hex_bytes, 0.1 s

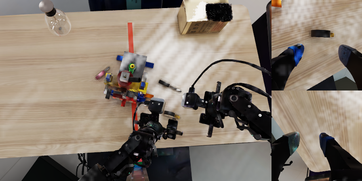R 236 639 71, 1 100 0, 27 -1 96, 31. L 110 684 52, 46 80 39, 89 -39 -24, 57. Camera 750, 1 98 22, 100 -1 0

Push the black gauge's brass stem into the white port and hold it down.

8707DD837800800800AF37D57987A97FD807805620
